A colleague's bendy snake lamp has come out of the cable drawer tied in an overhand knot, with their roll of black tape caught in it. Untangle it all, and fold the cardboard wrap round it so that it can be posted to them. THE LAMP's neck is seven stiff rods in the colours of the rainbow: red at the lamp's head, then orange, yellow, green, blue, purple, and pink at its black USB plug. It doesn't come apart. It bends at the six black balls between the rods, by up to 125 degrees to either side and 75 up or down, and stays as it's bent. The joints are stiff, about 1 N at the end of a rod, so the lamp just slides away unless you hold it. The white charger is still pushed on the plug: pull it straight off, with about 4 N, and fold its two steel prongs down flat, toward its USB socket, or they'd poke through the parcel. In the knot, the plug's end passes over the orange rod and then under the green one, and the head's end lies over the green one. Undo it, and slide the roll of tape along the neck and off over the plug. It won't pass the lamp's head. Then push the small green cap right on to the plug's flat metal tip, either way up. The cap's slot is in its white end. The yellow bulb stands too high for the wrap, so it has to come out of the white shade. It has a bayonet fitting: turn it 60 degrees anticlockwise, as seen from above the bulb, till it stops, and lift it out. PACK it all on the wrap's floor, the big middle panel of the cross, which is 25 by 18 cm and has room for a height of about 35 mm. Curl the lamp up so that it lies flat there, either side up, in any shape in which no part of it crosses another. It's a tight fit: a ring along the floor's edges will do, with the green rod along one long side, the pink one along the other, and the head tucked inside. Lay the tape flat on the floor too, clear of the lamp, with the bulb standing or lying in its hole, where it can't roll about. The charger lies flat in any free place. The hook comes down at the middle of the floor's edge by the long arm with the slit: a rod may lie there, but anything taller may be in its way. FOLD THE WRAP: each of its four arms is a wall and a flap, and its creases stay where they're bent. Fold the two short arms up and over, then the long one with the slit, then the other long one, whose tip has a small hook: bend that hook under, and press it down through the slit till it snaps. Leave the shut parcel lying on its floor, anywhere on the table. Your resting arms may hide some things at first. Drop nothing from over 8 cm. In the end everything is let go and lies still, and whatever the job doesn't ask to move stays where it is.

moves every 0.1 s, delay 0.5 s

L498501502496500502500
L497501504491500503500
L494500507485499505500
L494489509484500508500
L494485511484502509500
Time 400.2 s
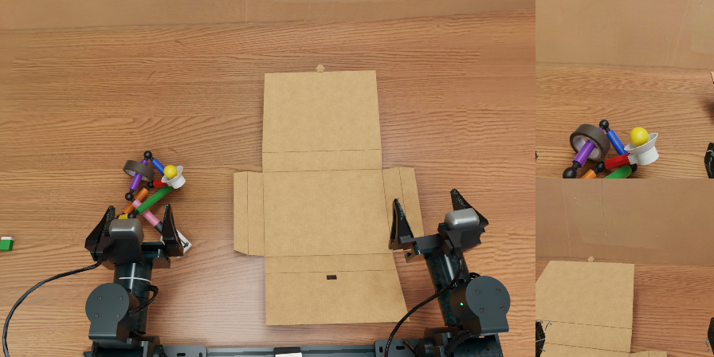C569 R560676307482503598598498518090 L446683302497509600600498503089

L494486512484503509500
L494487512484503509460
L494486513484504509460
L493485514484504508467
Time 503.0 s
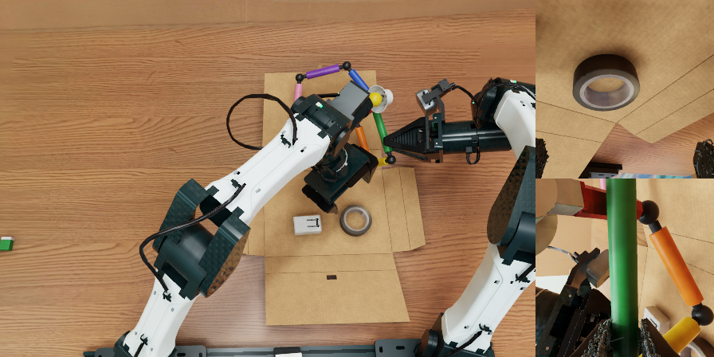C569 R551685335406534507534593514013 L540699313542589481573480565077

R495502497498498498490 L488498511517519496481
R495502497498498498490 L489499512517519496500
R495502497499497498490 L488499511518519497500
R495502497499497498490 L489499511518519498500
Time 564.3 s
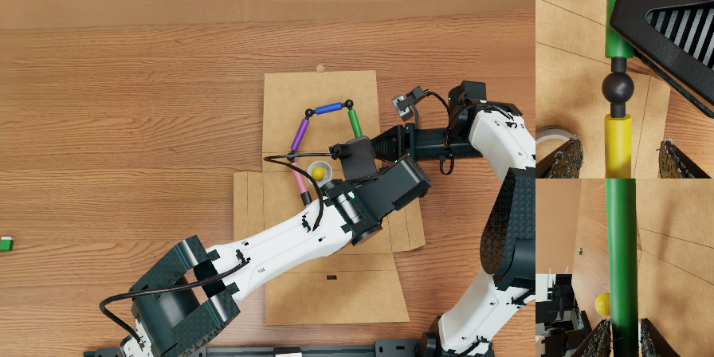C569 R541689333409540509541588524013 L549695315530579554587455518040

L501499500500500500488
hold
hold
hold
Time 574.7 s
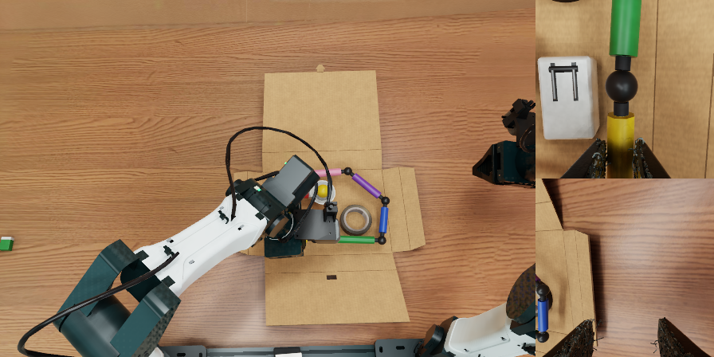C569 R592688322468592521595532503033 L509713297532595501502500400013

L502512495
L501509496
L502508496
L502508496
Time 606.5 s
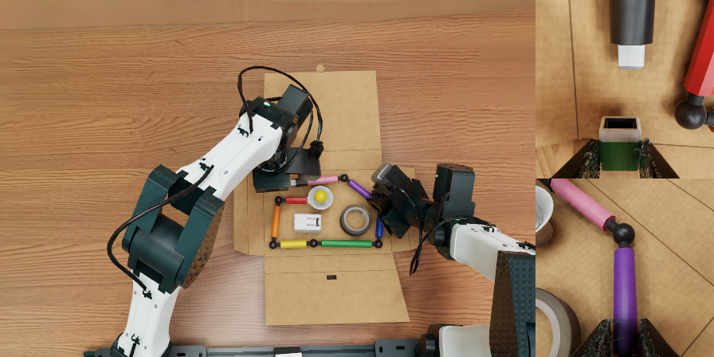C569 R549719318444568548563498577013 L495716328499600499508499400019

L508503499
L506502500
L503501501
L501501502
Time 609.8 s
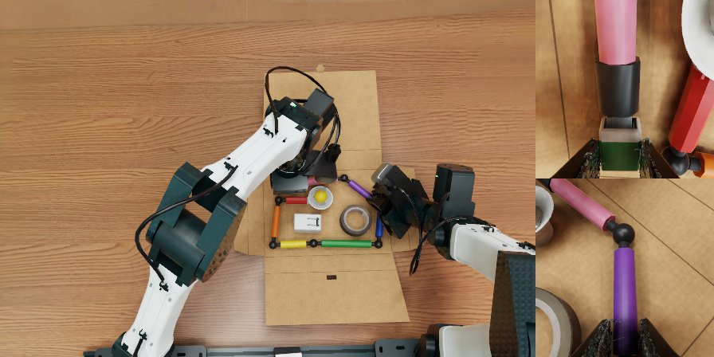C569 R549719318444568548563498577013 L503718328495600497509498400019

L515498497500501495490
L518498497499502494490
L519498497499502494490
L521497496499502493490
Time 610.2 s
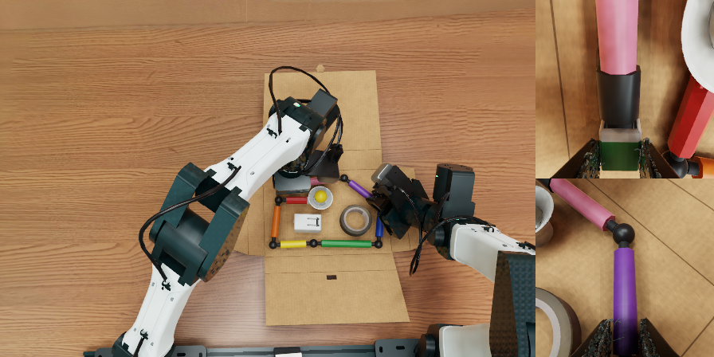C569 R549719318444568548563498577013 L504718328494600497510498400019

L523497495499502492490
L523497495499502492490
L525496495499502491490
L527496495499502490490
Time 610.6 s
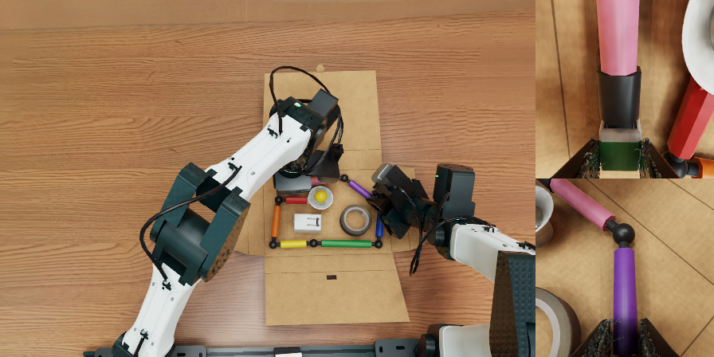C569 R549719318444568548564498577013 L504718328494600497510498401019

L527496495498503489490
L530496494498503489490
L533495494498503488490
L533495493498503488490
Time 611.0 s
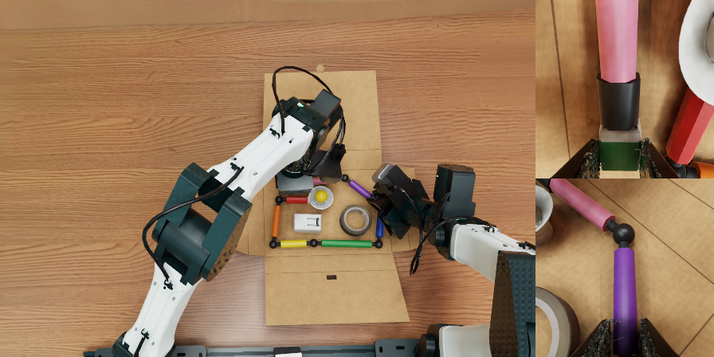C569 R549719318444568548564498577013 L505718328494600497510498400019

R498499500 L532495492498503488490
R498499499 L531495492498503488490
R498499499 L531495492498504488490
R498499499 L531495492498504488490
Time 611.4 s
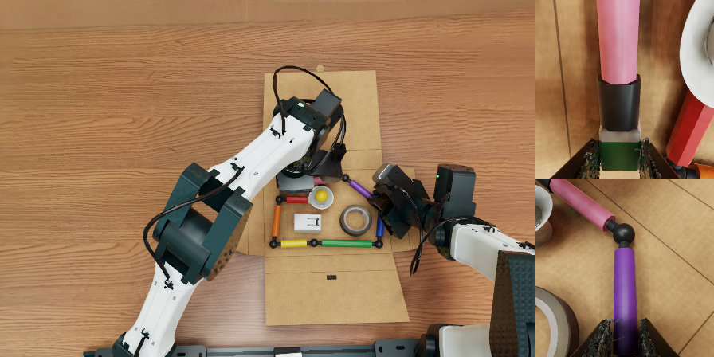C569 R550719318445568548564498577013 L505718328494600498510498401019

R498499499 L531495492498504488490
R498499499 L531495492498504488490
R498499499 L531495492498504488490
R498499499 L531495492498504488490
R498499499 L534494491498504487490
R498499499 L537494491498504485490
R498499499 L538493491498504485490
R497499499 L540493490497505484490
R497499499 L542492489497505483490
R497499499 L542492489497505483490
R496499499 L542492489497505483490
R496499499 L541492488497505484490
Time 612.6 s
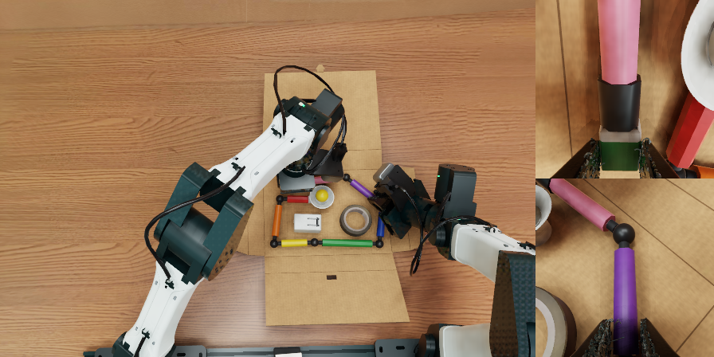C569 R550719318445568548565498576013 L506718328494600498510498401019

R496499499 L541492488497505484490
R496499499 L541492488497505484490
R495499499 L541492488497505484490
R495499499 L541492488497505484490
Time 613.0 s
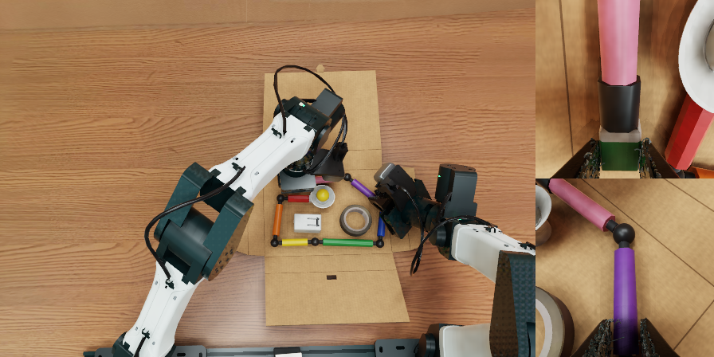C569 R550719319445568549565498576013 L506718329495600498510499401019

R496499499 L541492488497505484490
R496499499 L541492488497505484490
R496499499 L526497488496503488490
R495499499 L512502487495502493490
R495499499 L498507486493500497490
R496499499 L497508486493500498490
R496499499 L487509489495499501490
R495499499 L476509493496498506490
R495499499 L475509493496498506490
R496499499 L476509494497498507490
R496499499 L477509494497498506514
R496499499 L477509494497498506505
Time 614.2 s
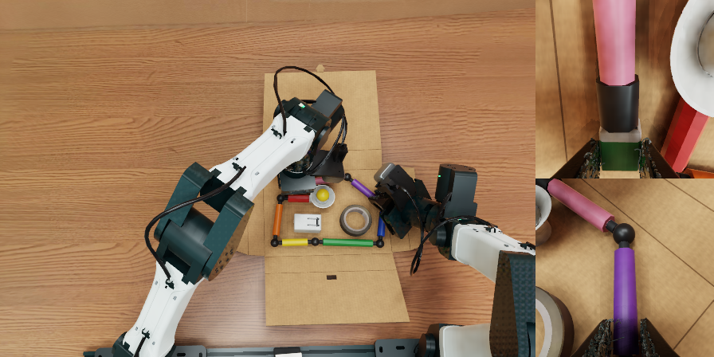C569 R551719319445568549565498576013 L506719328496600497511497401019

R496499499500498500514 L481504500499498504508
R496499499500498500506 L492495508502499501500
R499498499501499500511 L496491509
R504495502 L499487510503499499500
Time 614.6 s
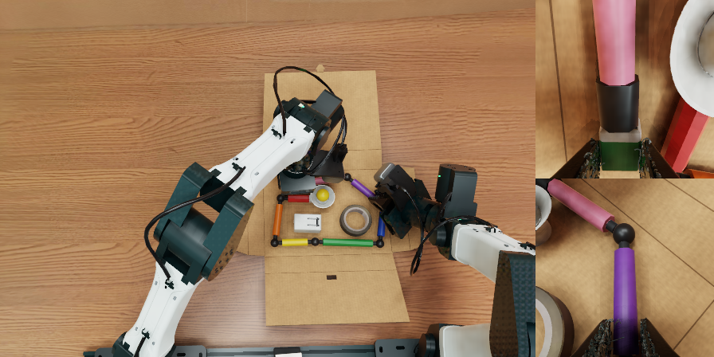C569 R550719319445568549565498576013 L506719328496600497511497401020

R508492501502502500500 L500486508503500498500
R510488500 L500485503
R513479503504502500500 L501477502501500498500
R515471508507502500500 L504469503501500497500
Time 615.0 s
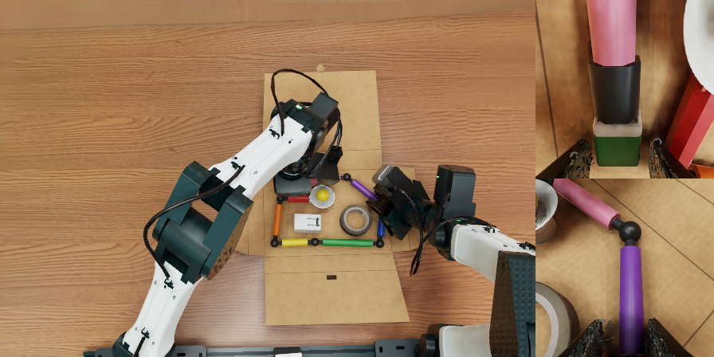C569 R550720318445569548563497577022 L504720327493600496511497401029

R516463510508501499500 L501466504502497496500
R516457510509500498500 L499466505503494494500
R508457509507498495500 L492469505503488493500
R500461506504498493500 L487467507504483491500
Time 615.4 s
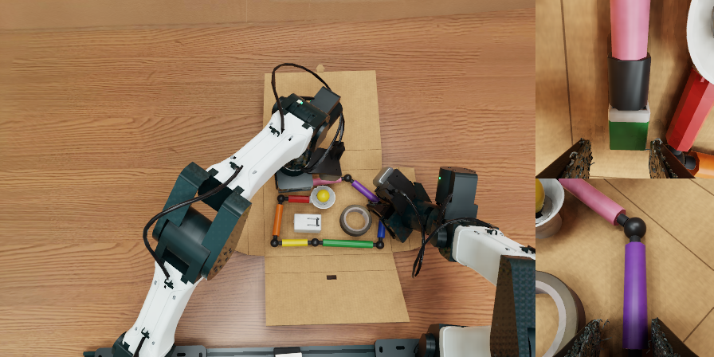C569 R551719316445570546563498578025 L504716328493600497511497401029

R488469508499498489500 L480466509505478490500
R479475510495498485500 L475470506504476490500
R476479514493499482500 L473478503502475490490
R477481516492501481500 L473482501501475490490
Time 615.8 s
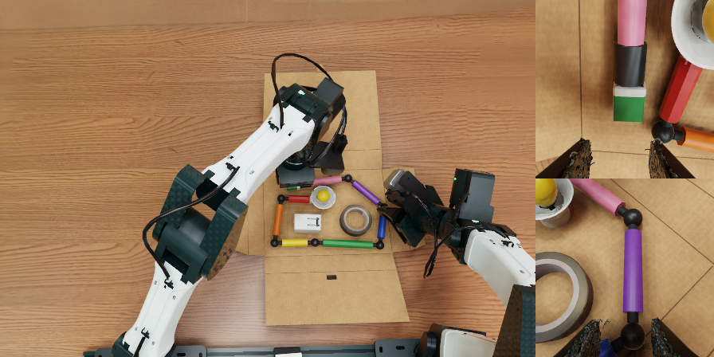C569 R555714312447572545563498578025 L505711328493600496513497401029

R478483517492503480506 L473483499501474490480
R478483518492504479506 L473482498501474490485
R478480520494504479505 L474481496501474490500
R477478523495504479500 L474481496501474490500
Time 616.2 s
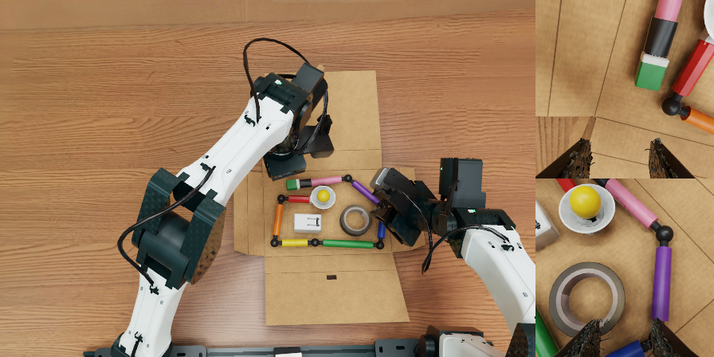C569 R548708309451580534554498584025 L499704330500600499533499406027

R477478523496503480500 L474482494501474490500
R475479524497503480500 L473482493501474490500
R477484523498503483500 L473482491501474490500
R478489522499503485500 L473483490501475489500
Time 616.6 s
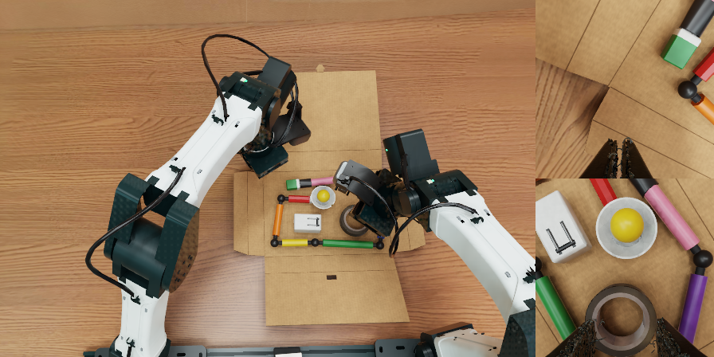C569 R539705308468593516546500589031 L491702330507600501555497417002

R487501519501504490500 L474484489501475489500
R493510517503505494500 L474484487501475489500
R499507513504505497500 L474485486501475489500
R499501512505505498500 L474485484501475489500
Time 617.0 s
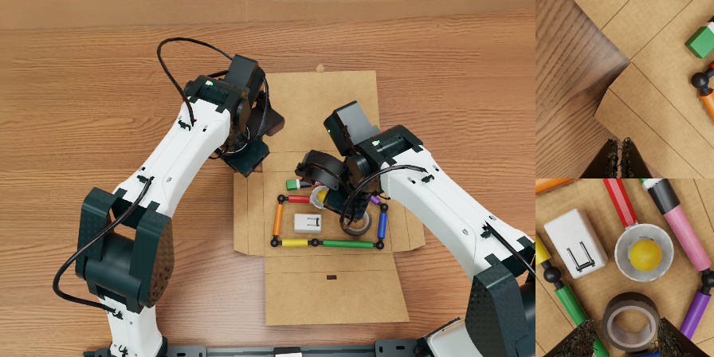C569 R530701310489599503541502591032 L484699328513599505575493434002

R499498509504505499500 L474485483500475489500
R499498508503504499500 L476486482500476489500
R499498507503504499500 L483490487501482491500
R499498507503504499500 L486491488501485492500
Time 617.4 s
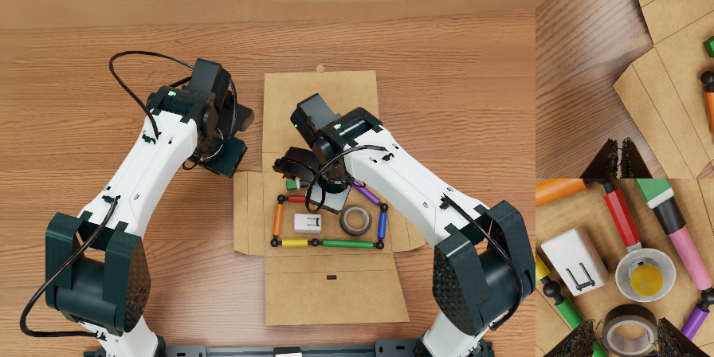C569 R526703312500600498540502592032 L476695325519598510588487455002

R499498507503504499500 L487493488501487493500
R499498507503504499500 L486493487501487493500
R499498507503504499500 L488493488501489494500
R498498507503503500500 L491494491501492495500
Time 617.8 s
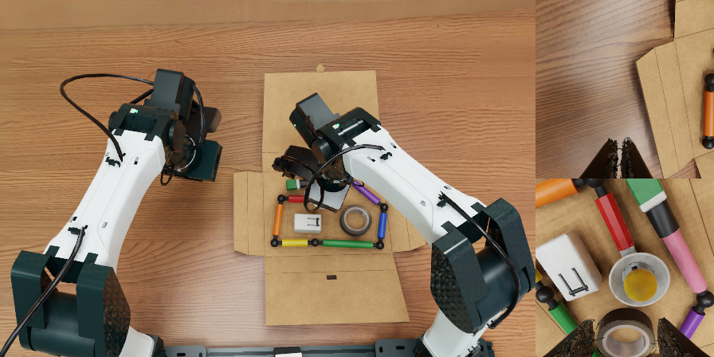C569 R526704313500600499540501592032 L469692320524596516595480477002

R498497506502502500500 L492496491501493495500
R498497504 L492496490501493495500
R498497504 L491495490502492495500
R498496504 L491494491502492496500
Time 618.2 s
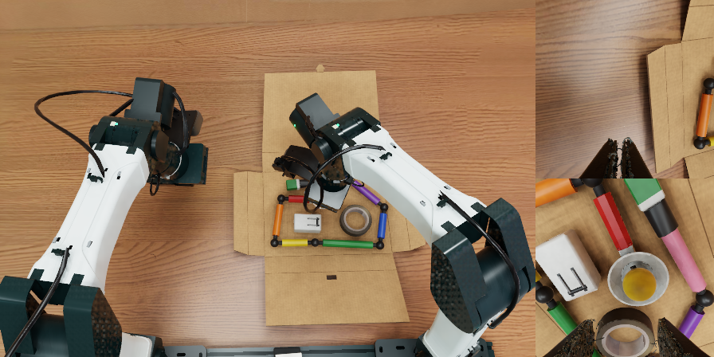C569 R526704313501600499541500591032 L466690318526595519596475490002

R498496504 L492496491502494496500
R498496504 L495497493501496497500
R498496504 L497499494501498497500
R498496504 L498498495501498498500
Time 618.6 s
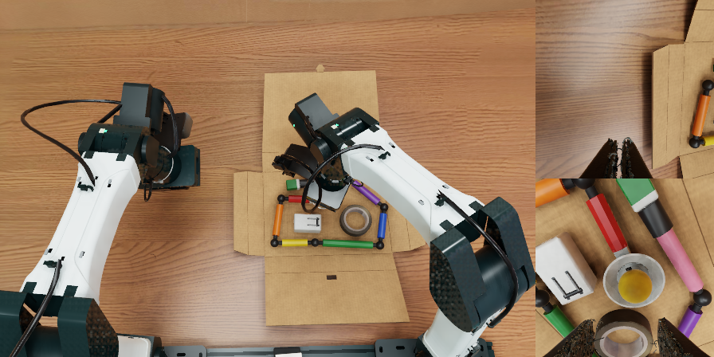C569 R526704314501600500543499590032 L464690316528594521596472497002

R499497503 L497498495
L497499495
L497499495
L497499495
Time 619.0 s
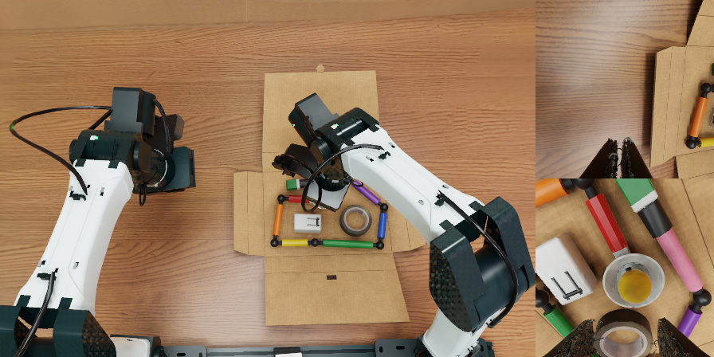C569 R526704314501600500543499590032 L463689315528593523596471502002

L497499495
L497499495
L498498496
L499498498
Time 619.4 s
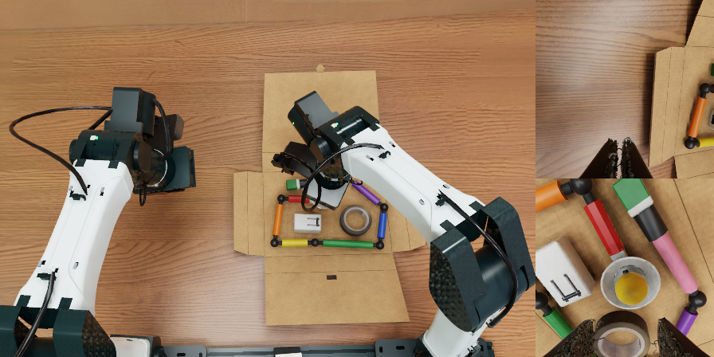C569 R526704315501600501543498590032 L463689315528593523595470503002

hold
hold
hold
R503513499497501501500
R506524498494502502500
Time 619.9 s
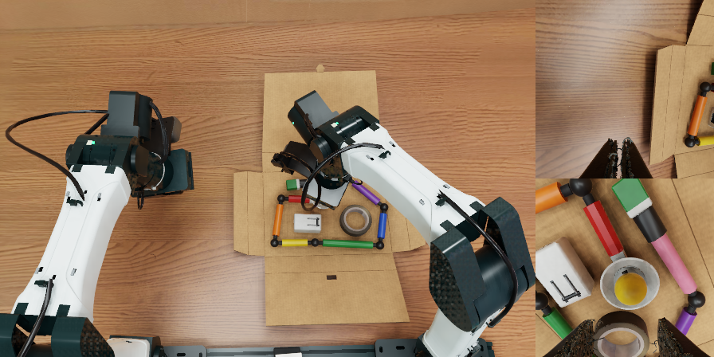C569 R525703315501600502543498590032 L462688314529593524595470503002

R506526496494502502500
R507527492493501501500
R504525492494500502500
R503520493495500502500
R504519491495500501500
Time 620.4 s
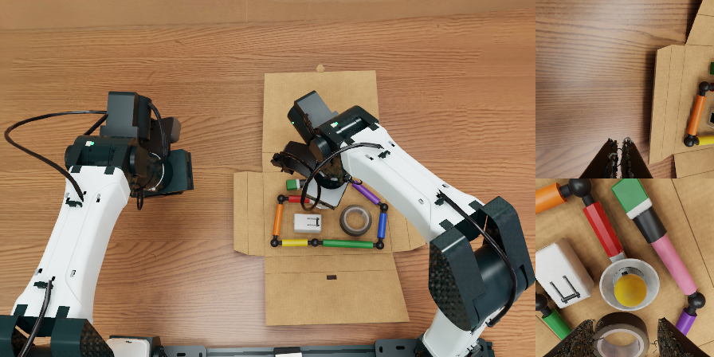C569 R525704316501600502543498590032 L462688314529593524595469504001

R504518492496500501500
R504517492496500501500
R504513492496500501500
R503509493497500501500
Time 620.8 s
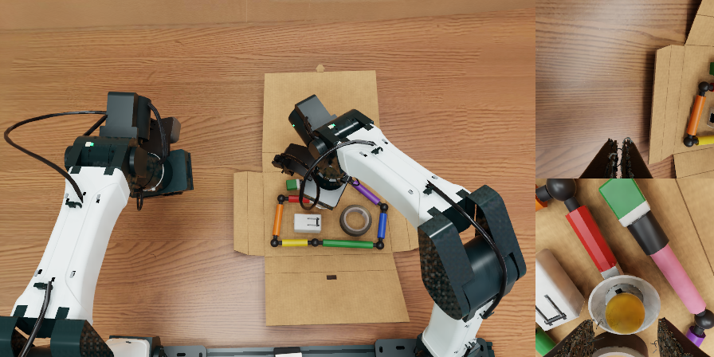C569 R526711316500600499544500590032 L462688314529593524595469504001

R503507493
R503507493497500501500
R499503496499499501500
R496499500500499500500
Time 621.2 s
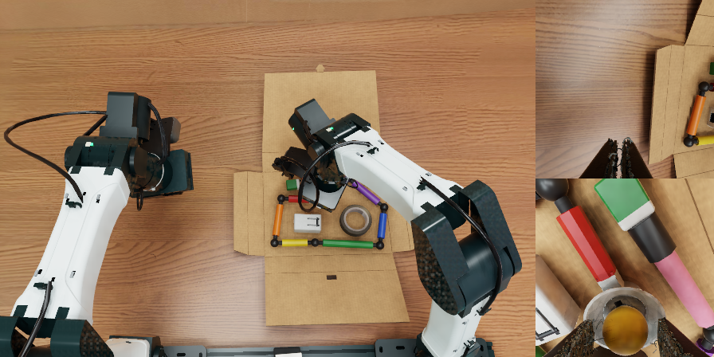C569 R526714316501600499545501590032 L462688314529593524595469504001

R496499500
R498499501
hold
hold
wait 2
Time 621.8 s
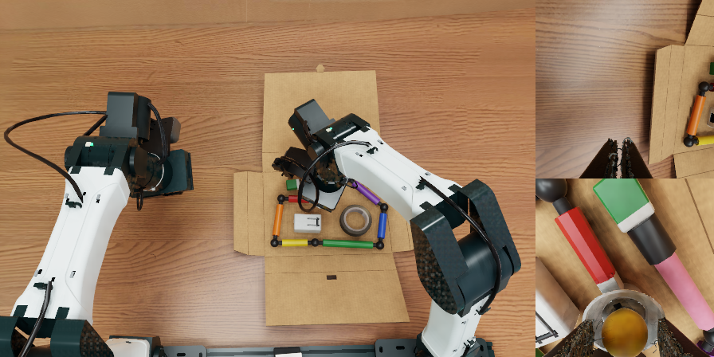C569 R525714317500600499545501590032 L462688314529593524595469504001

hold
R499501499500499501483
R499501499500499500483
R500501499500499500491
R500501499500500500492
R500501499500500500492
hold
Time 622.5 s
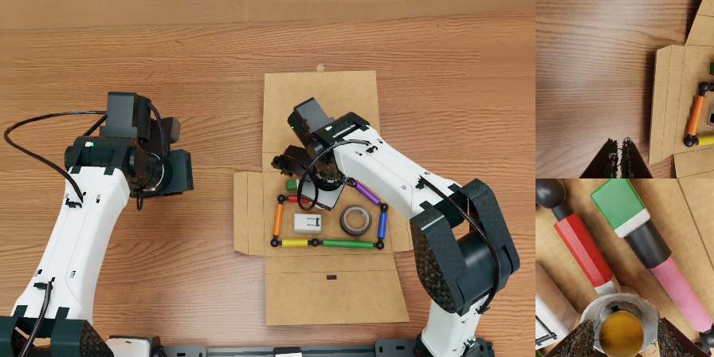C569 R525714317500600499545500590029 L462688314529593524595469504001

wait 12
R501501498
hold
hold
hold
hold
hold
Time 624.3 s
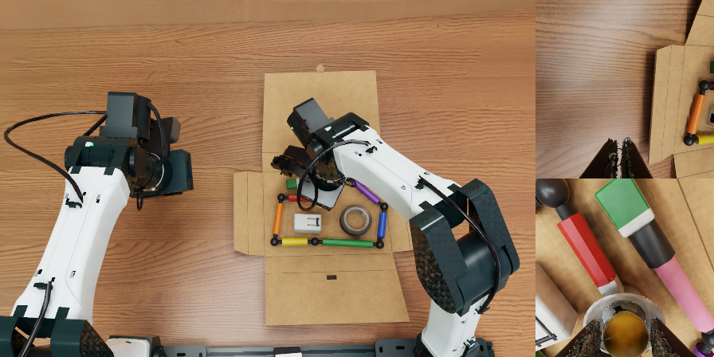C569 R525714317500600500544500590024 L462688314529593524595469504001

hold
R500499499499495500490
R500499499499490500490
R500499499500483500490
R499499500500478500490
R499499499500475500490
R499499499500473500490
R499499500500472500490
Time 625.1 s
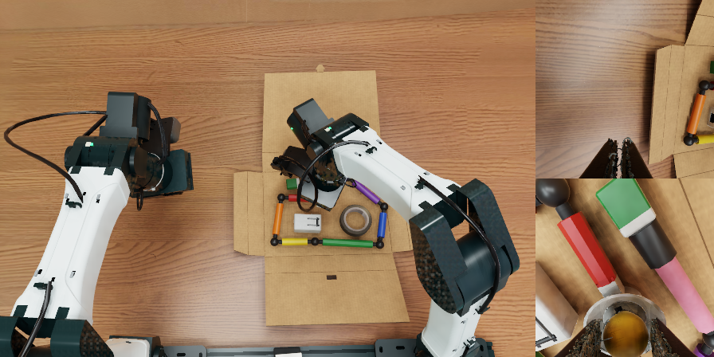C569 R525714317500600500543500590024 L462688314529593524595469504001

R499499500500471500490
R499499500500471500490
R499499500500471500490
R498499501500471500490
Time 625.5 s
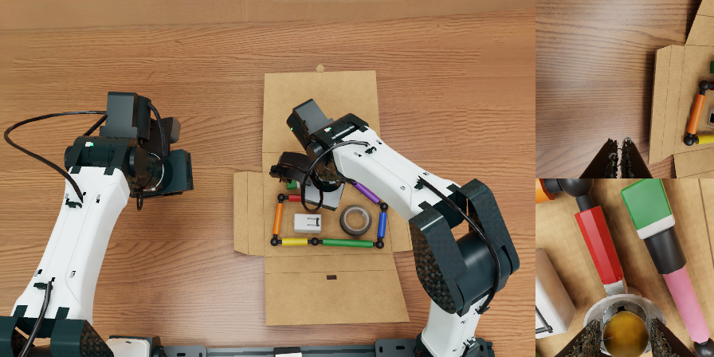C569 R526714317500600500526500596024 L462688314529593524595469504001

R498499501500471500490
R498499501500471500490
R497499501500471500490
R497499502501471500490
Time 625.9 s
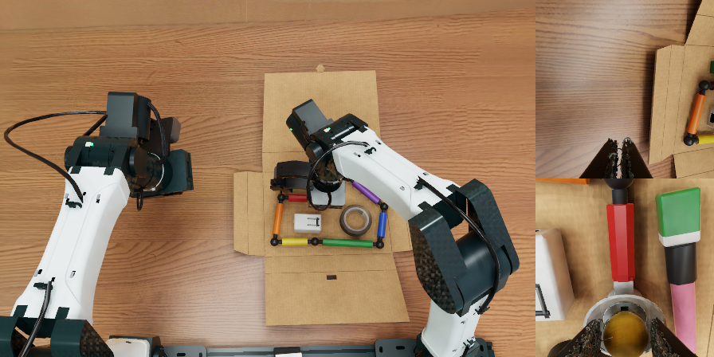C569 R526714317501600500501500600024 L462688314529593524595469504001

R497499502501471500490
R497499502500474500490
R497499502500478500490
R497499502500485501490
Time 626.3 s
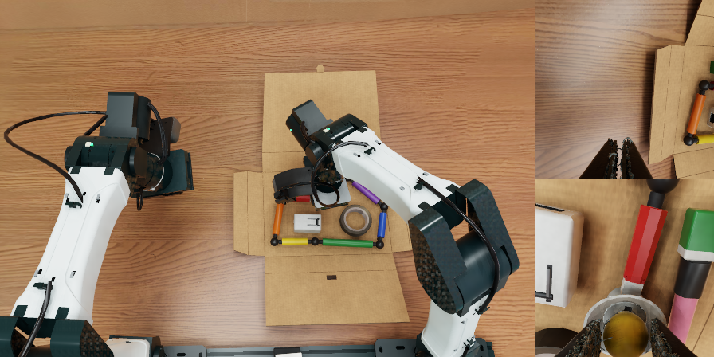C569 R527714317501600500475501597024 L462688314529593524595469504001

R497499503500490501490
R496492504502494502490
R495485506504496503490
R495482506504497503490
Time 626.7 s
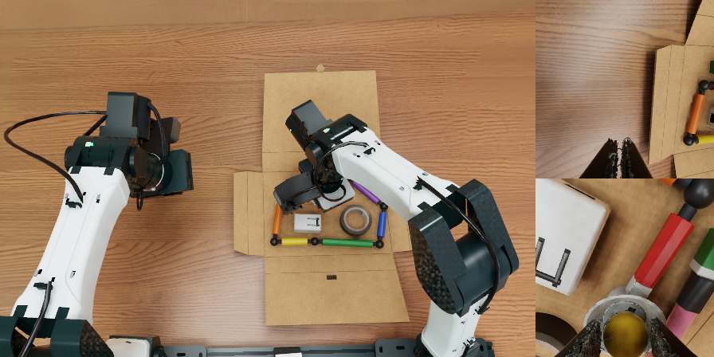C569 R528714317502600500452501588024 L462688314529593524595469504001

R495479505504497503490
R495477506504497503490
R494474507504497503490
R493469508505498504490
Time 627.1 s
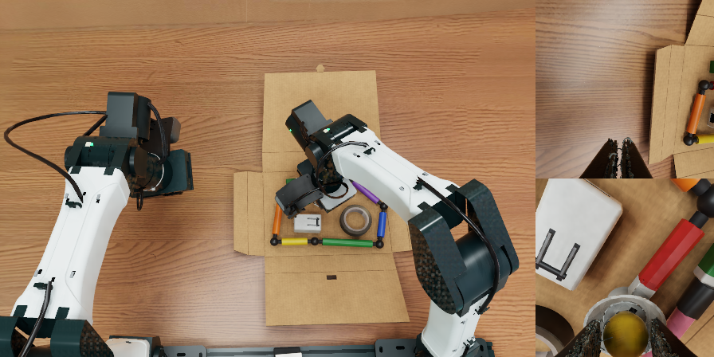C569 R528714317502600500445501584024 L462688314529593524595469504001

R492466510506498504490
R492465510506498504490
R492465510506498504490
R494474509505498504490
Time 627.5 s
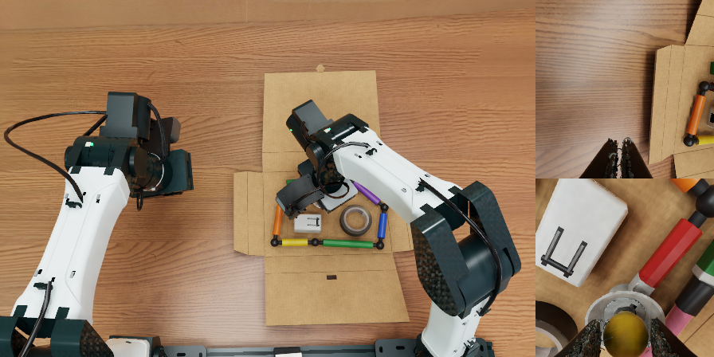C569 R528713317502600499445502583024 L462688314529593524595469504001

R494482509504498503490
R495488508503498502490
R495492507502498502490
R495494507501498501490
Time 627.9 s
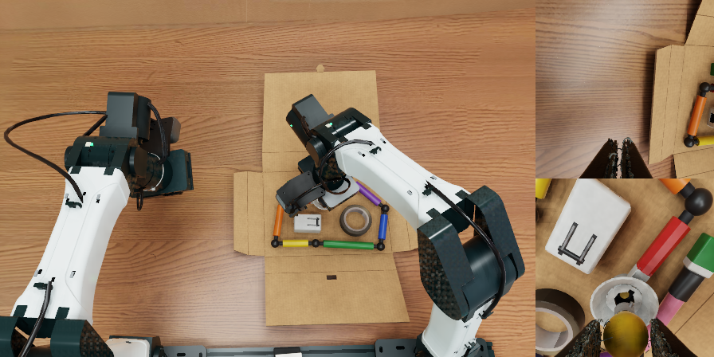C569 R528708317502600499444502583024 L462688314529593524595469504001

R495494507
R495494507
R495495507
R495495507
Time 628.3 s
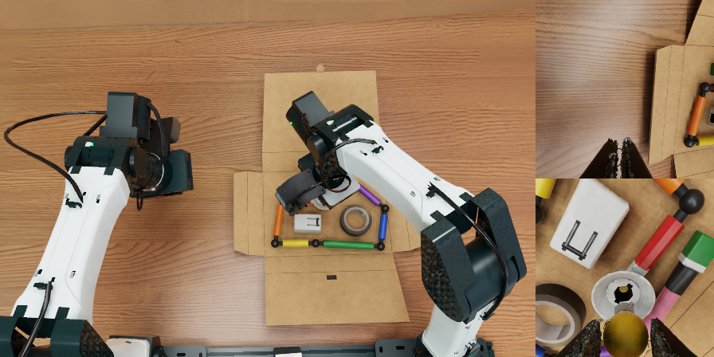C569 R528706317502600499444502583024 L462688314529593524595469504001

R496496506
R497497505
R497497504
R497497504
R497497504
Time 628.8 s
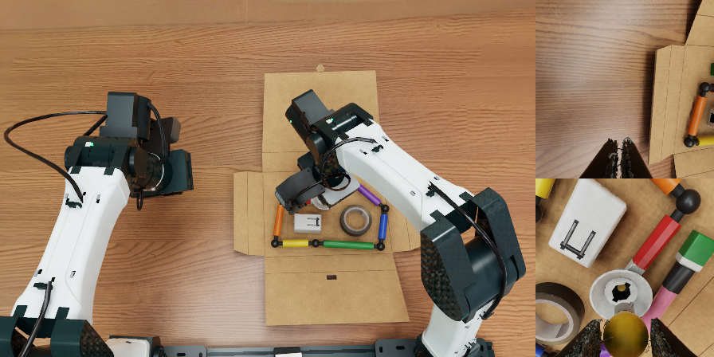C569 R528706317502600499444501583024 L462688314529593524595469504001

R497497504
R497497504
R497497504
R498498503
R499499502
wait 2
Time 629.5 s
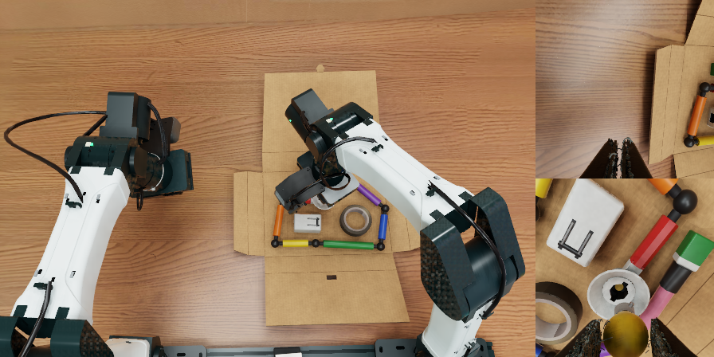C569 R527706318502600500444501583024 L462688314529593524595469504001

R512500494500501501490
R524501487500502501490
R532501480
R532495482502502502490
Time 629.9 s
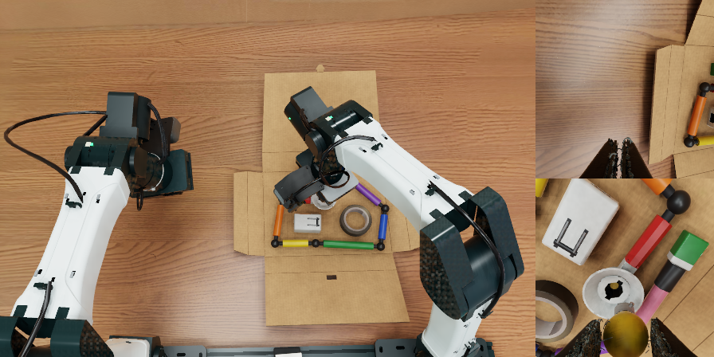C569 R527705318501600500443500582024 L462688314529593524595469504001

R529492484503502502490
R528494482
R529496482
R529498482
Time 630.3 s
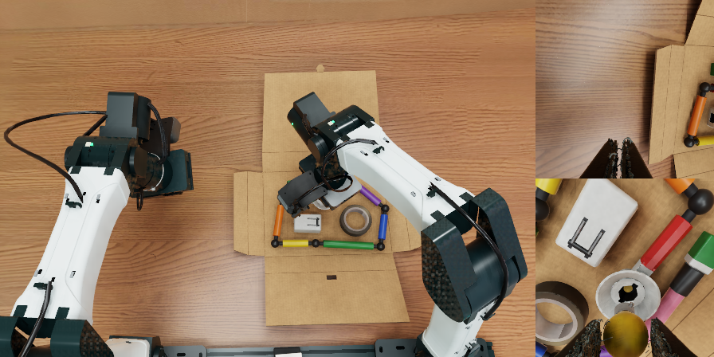C569 R530707315503600498442503582024 L462688314529593524595469504001

R523498486
R517498490
R511508493500500501490
R509517494498501500490
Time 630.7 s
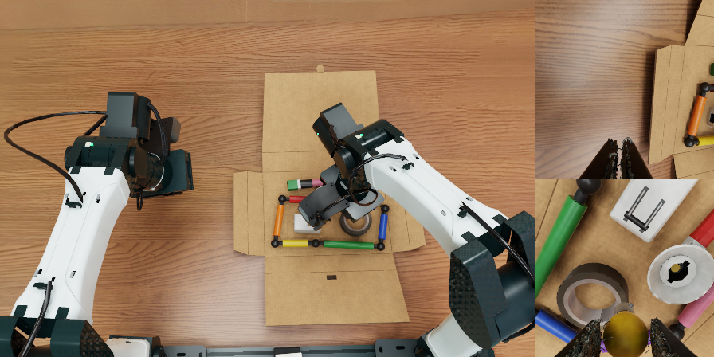C569 R539706310502600499443502582024 L462688314529593524595469504001

R507520494
R507521494
R507520493497502500490
R507519493497502500490
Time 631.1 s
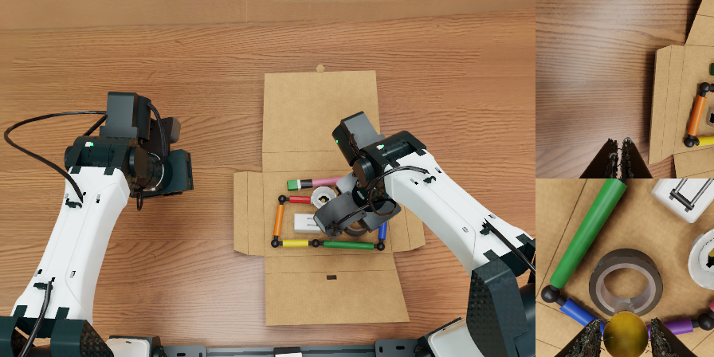C569 R545706306502600499443502582024 L462688314529593524595469504001

R507518494
R507518493
R507518493
R507517493
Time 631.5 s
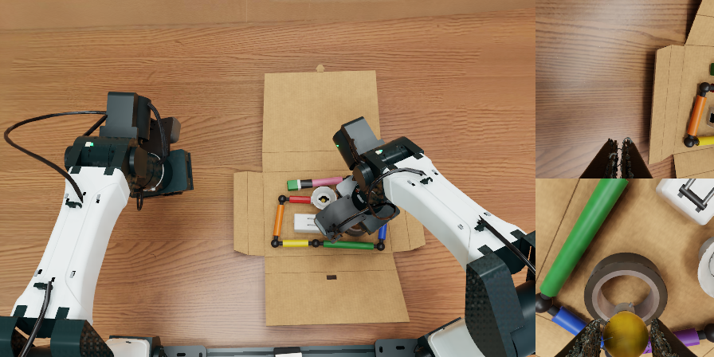C569 R545710306502600499443502582024 L462688314529593524595469504001

R506513493
R506509493
R505506495498501500490
R505506495
